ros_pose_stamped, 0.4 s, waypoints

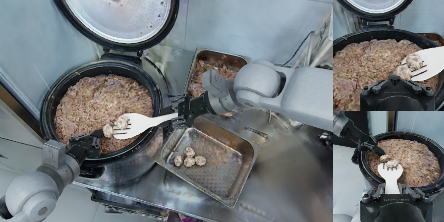R 436 47 331, 9 74 -66, 99 -11 2, 33. L 442 227 265, 79 -29 -54, -34 -94 0, 0. Camera 95 34 951, 51 -1 -86, -2 -100 0
right_pose: {position: {x: 0.4360, y: 0.0468, z: 0.3314}, orientation: {x: -0.676, y: -0.612, z: -0.311, w: 0.267}}
right_gripper: {position: 0.0334}
left_pose: {position: {x: 0.4419, y: 0.2269, z: 0.2650}, orientation: {x: 0.864, y: -0.150, z: 0.473, w: 0.084}}
left_gripper: {position: 0.0000}

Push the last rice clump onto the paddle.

right_pose: {position: {x: 0.4346, y: 0.0461, z: 0.3291}, orientation: {x: -0.675, y: -0.613, z: -0.310, w: 0.268}}
right_gripper: {position: 0.0000}
left_pose: {position: {x: 0.4385, y: 0.1944, z: 0.2697}, orientation: {x: 0.864, y: -0.153, z: 0.473, w: 0.086}}
